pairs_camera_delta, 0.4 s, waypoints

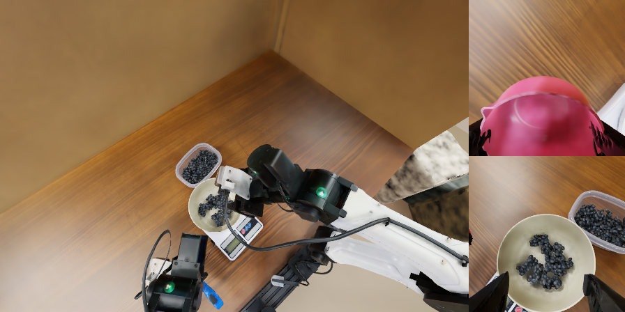R -14 101 553, -70 20 69, 16 -89 43, 55. L -120 313 600, -14 30 94, 11 -94 32, 72. Camera 766, 0 -43 -90

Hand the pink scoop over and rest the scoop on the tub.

R: position x=-25 y=+38 z=-34 rotation rx=-0.2 ry=-0.4 rz=+0.2 grip=+1 | L: position x=-34 y=-61 z=-21 rotation rx=-0.7 ry=-0.8 rz=-12.9 grip=-40
